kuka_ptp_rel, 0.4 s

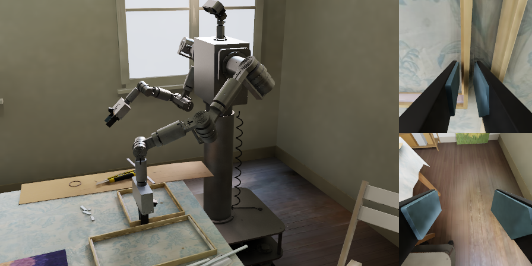R joints 114 -89 70 92 -7 -71 -157, 527 -393 132, 71 -1 -70, -3 -100 -2, 67. L joints -138 -70 150 -36 -55 66 165, 524 498 22, 0 0 -100, -3 100 0, 17. Torso joints 43. Base. Camera 776 1835 864, -32 -88 -34, -94 34 0

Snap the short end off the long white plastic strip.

R: PTP_REL {A1 3.39, A2 -9.40, A3 -4.11, A4 0.07, A5 -4.34, A6 -16.85, A7 18.32}
R: GRIP(30.5)
L: PTP_REL {A1 -0.26, A2 4.30, A3 1.26, A4 -11.67, A5 -0.19, A6 5.50, A7 -9.62}
L: GRIP(29.7)
